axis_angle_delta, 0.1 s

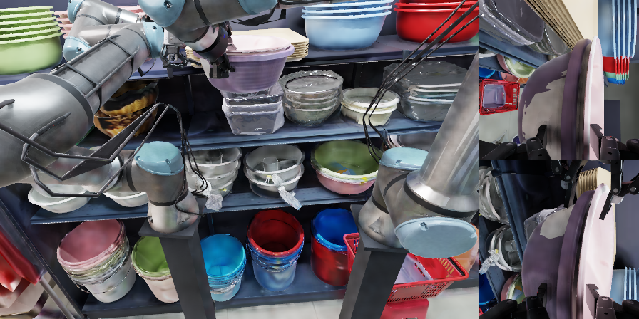R 136 119 420, 87 -15 -47, 47 -8 88, 48. L 222 220 421, 31 -86 -41, 13 -39 91, 52. Camera -559 -4 559, 83 14 -53, 13 -99 -6

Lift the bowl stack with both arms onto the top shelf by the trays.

right position: 4.8 0.0 9.0; rotation: 0.00 0.00 1.00 4.0; gripper: 1.2
left position: 4.0 0.6 8.9; rotation: -0.09 -0.01 1.00 4.1; gripper: 1.4
